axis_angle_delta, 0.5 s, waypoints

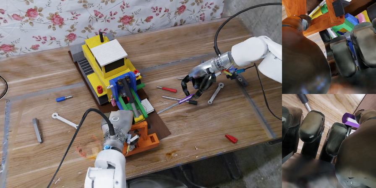R 489 -232 137, -41 65 -64, -90 -17 40, 13, tips 54 -143 239, 54 -166 239, 48 -134 149, 70 -130 139, 78 -143 115. L 416 8 164, 23 -36 -90, 97 13 20, 18, tips -23 143 236, -24 169 236, -7 147 143, 14 148 139, 24 161 123. Camera 64 92 893, 54 -16 -83, -29 -96 0

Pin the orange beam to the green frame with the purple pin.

right position: 0.1 -0.1 0.1; rotation: -0.69 -0.53 -0.50 0.1; gripper: 0.0; thumb: 0.0 0.0 0.0
left position: 1.1 -3.1 0.6; rotation: -0.71 0.03 0.70 7.7; gripper: 0.0; thumb: 0.0 0.0 0.0; index: 0.0 0.0 0.0
